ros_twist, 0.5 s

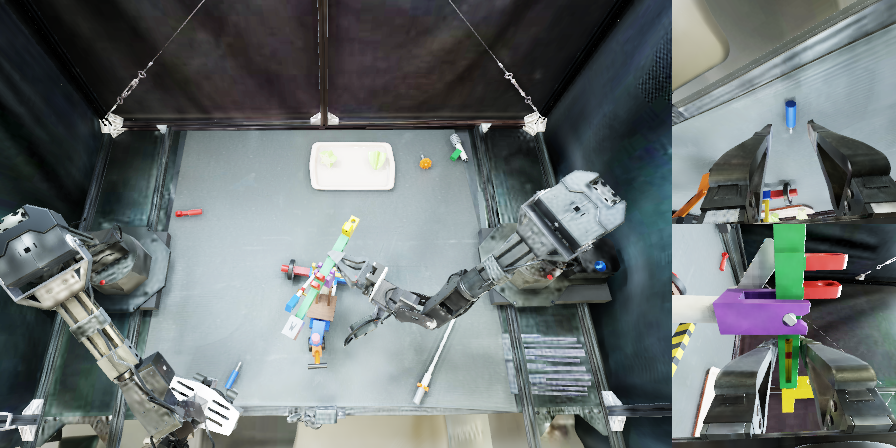R -31 -18 186, 51 86 1, -5 2 100, 18. L -264 208 51, 23 -12 -97, 44 90 -1, 34. Camera -319 -5 974, 41 -2 -91, -2 -100 2

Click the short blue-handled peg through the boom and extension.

right_twist: {linear: {x: 0.000, y: 0.000, z: 0.000}, angular: {x: 0.00, y: 0.00, z: 0.00}}
right_gripper: {position: 0.000}
left_twist: {linear: {x: 0.007, y: -0.004, z: -0.035}, angular: {x: 0.00, y: 0.00, z: 0.01}}
left_gripper: {position: 0.033}
